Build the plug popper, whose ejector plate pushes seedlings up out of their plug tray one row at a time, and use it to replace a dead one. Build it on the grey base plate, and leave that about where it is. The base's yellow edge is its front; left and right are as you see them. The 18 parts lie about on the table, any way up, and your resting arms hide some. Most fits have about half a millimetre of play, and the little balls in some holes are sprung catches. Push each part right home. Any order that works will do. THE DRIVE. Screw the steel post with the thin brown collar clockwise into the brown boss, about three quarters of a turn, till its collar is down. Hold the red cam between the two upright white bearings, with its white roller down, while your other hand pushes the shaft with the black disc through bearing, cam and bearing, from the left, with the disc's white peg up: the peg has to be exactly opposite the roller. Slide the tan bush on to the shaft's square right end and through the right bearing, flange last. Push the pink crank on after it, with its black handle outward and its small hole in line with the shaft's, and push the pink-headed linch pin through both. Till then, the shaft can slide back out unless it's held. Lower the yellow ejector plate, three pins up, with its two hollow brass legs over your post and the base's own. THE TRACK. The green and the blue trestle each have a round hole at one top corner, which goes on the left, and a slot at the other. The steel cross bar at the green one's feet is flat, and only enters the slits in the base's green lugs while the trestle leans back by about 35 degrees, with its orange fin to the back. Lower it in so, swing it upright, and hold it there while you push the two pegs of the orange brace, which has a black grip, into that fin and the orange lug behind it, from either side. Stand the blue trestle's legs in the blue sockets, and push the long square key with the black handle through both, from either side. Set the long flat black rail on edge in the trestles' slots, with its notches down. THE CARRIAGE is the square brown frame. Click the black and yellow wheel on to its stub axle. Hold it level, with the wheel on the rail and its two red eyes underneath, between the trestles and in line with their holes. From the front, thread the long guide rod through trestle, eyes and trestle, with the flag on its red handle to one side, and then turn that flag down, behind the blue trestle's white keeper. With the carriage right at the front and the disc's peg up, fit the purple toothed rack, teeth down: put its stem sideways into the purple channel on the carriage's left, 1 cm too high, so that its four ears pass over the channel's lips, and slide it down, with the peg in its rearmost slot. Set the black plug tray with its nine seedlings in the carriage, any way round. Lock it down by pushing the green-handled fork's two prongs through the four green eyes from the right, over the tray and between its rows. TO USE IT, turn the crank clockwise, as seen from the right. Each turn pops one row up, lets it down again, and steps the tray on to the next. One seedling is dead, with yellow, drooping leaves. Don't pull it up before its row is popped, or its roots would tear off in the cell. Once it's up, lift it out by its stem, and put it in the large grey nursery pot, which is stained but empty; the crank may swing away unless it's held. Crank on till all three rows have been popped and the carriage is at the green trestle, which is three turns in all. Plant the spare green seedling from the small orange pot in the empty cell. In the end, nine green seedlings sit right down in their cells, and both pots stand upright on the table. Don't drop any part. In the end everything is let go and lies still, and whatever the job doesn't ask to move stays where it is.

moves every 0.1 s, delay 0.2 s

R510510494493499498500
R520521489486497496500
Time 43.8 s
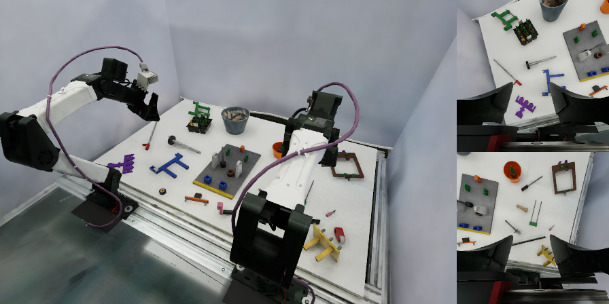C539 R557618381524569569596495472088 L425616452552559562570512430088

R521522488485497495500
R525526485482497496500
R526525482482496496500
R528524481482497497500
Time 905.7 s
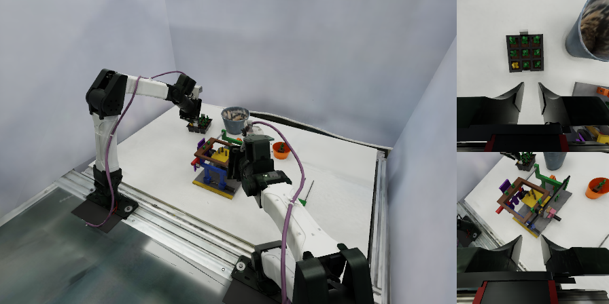C539 R504632388472541587596521521044 L460649491525573564594497467034

L491501511503495502500
L491501511503495502500
L491501511503495502500
L492500511504495502500
L492501510503495502500
L493501509503495502500
L494501508503496501500
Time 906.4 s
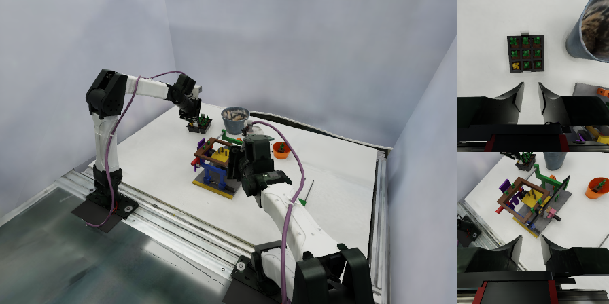C539 R504632388472541587596521521044 L459649491524572565595497468034

L494501508503496501500
L495501508502496501500
L494502507502496501500
L494502507502496502500
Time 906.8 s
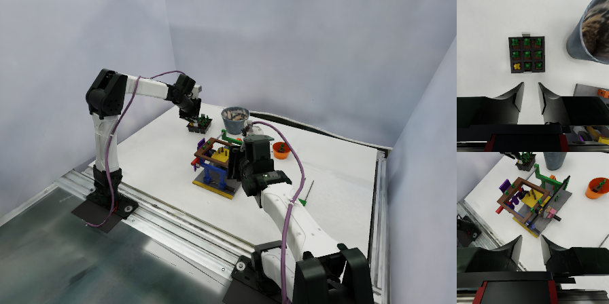C539 R504632388472541587596521521044 L459649492524572566595497469034

L494502507502496502500
L494502507502496502500
L495502507502496501500
L495502506502497501500
L496502506502497501500
L496503505501497501500
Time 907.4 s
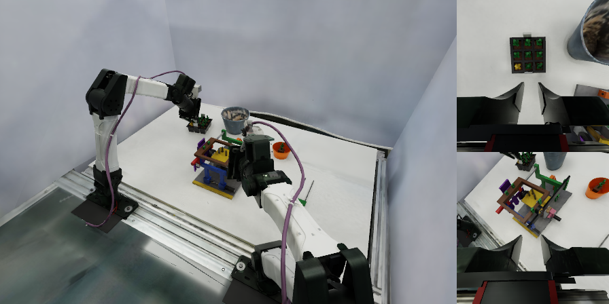C539 R504632388472541587596521521044 L459649492523571566595498469034

L496503505
L496503505
L496503504
L496503504
L497503504
L497503504
L497503504
L497503504
L497503504
L497503504
L498501504
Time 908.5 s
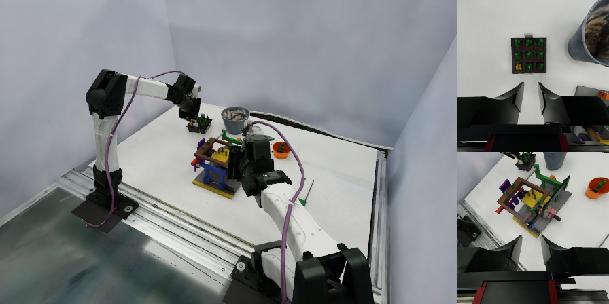C539 R504632388472541587596521521044 L458649493522571567596498471034

L499498503
L500497503
L501497502
L501497502
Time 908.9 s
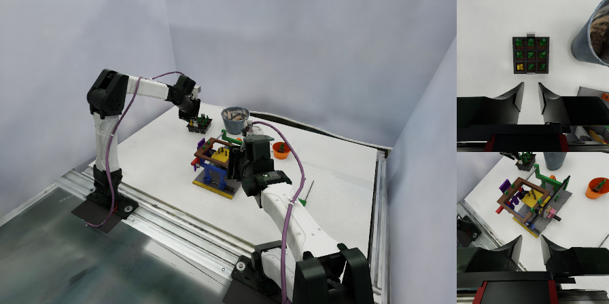C539 R504632388472541587596521521044 L458650493520572567596499472034

L501497502
L501497502
L501497502
L501497502
L501497502
L501498501
L500498501
L500498501
L500498501
L502504506502500499500
L504509511
L504509511
L503514509
L503511507
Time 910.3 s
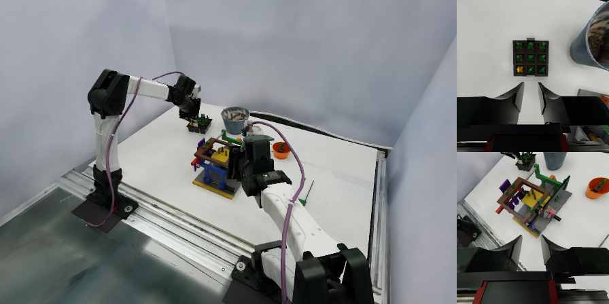C539 R504632388472541587596521521044 L458651495520570568596499472034

L504507507
L503507506
L503508506
L502508505
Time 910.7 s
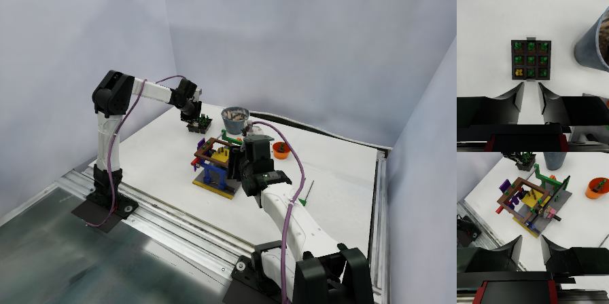C539 R504632388472541587596521521044 L459655497520570568596499473034

L501509504
L501509503500501501500
L501509502
L501507501
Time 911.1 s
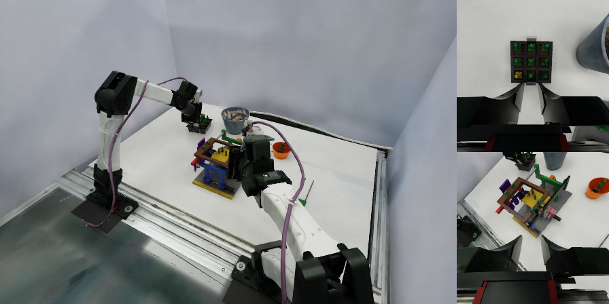C539 R504632388472541587596521521044 L459657498520570569596499474034

L501505500
L500502500
hold
L500502499
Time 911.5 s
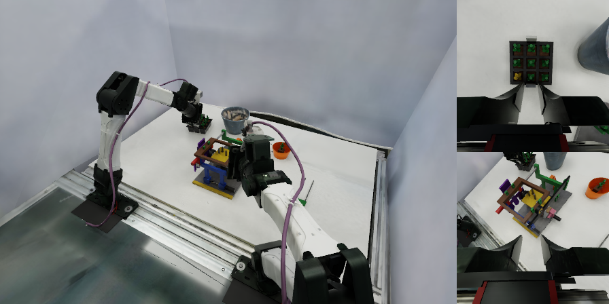C539 R504632388472541587596521521044 L459659499520570569596499474034

L500502499
L500502499
L500502499
L500502499
L500502499
L500502499
L500502499
L500502499
L500501499499501500466
L500501499499500500466
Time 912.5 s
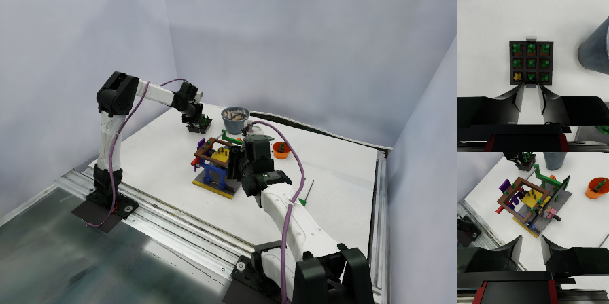C539 R504632388472541587596521521044 L459659499520570569596499473034

L500501499499500500478
L500501499499500500479
L500501499499500500479
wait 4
R510497491501498501500 L495489491496502502490
R521495482502496501500 L491478482493504504490
R520495482501496501500 L491478482493504504490
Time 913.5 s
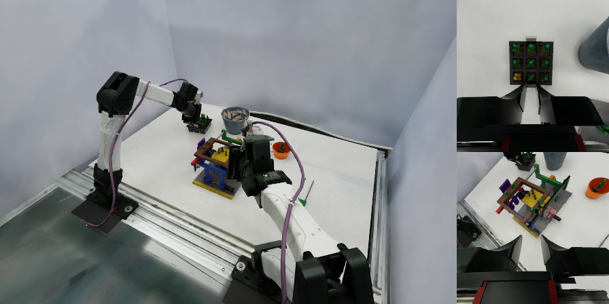C539 R504632388472541587596521521044 L459659499520570569596500473022

R521498482501497500500 L490467476494505503490
R516505483499497500500 L491456473497505502490
R519507483499499500500 L492447473499505500490
R527503484501505499500 L496438473502504498490
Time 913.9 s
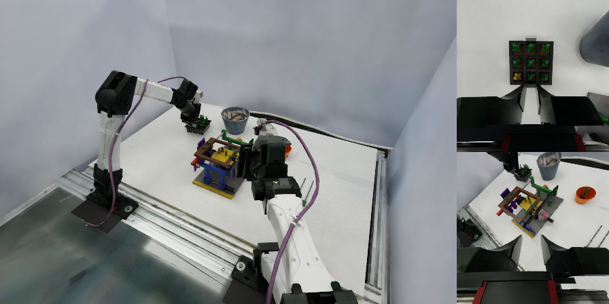C539 R511625385473534590596521521044 L457658495518575563596501471022

R527500484503507499500 L502431474505503496490
R529499486504509498500 L505428475507502496490
R521505491501507499500 L510428473508502495490
R510510496498503500500 L511430471509501496490
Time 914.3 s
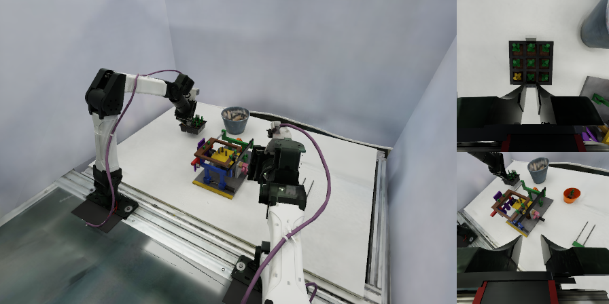C539 R521623382481529594597519513044 L453649487517580558595503468022

R502513499495500501500 L508433470508499496490
R500513499496499501500 L506436469508498496490
R499512499496499501500 L506437468508497496490
R499510499497499501500 L505439467508496496490
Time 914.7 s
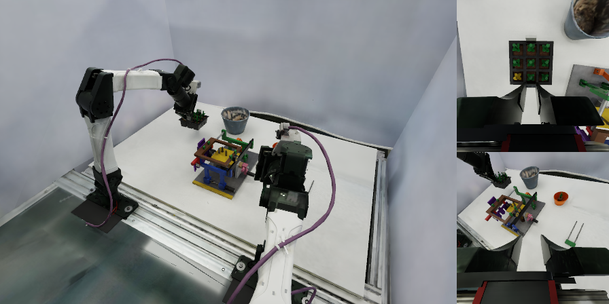C539 R526622380488526596598518508044 L456637478519579558593504464022

R499509499497499501500 L505440465508496496490
R499509499497499501500 L505441464507496495490
R499509499497499501500 L503443464507496495490
R499509499497499501500 L502445463507495495490
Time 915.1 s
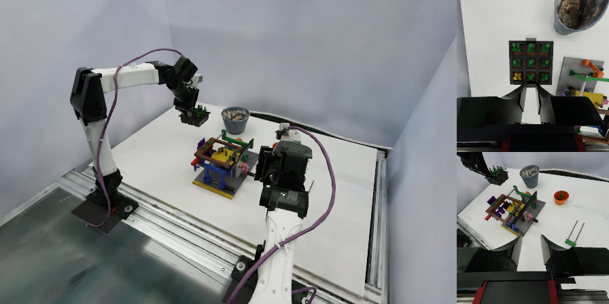C539 R526622381487527596598518508044 L459626468519578559593505463022

R499509499497499501500 L501447461508495495490
R499509498497499501500 L500449461508495495490
R499509498497499501500 L499451460507495495490
R499509498497499500500 L498452461507494494490
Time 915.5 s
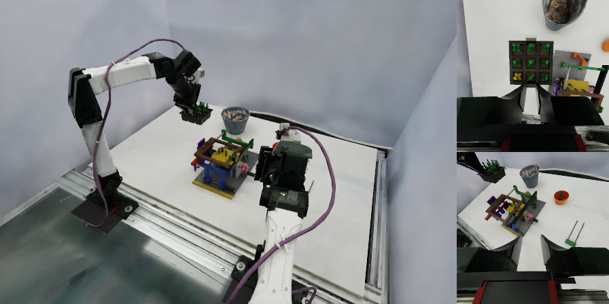C539 R526622381487527595598518508044 L463617456520578560593505463022

R500509498497500500500 L497454462507494494490
R500509499 L499459461507494494490
R500509499 L500462460507495494490
R501509499 L501465462507495495490
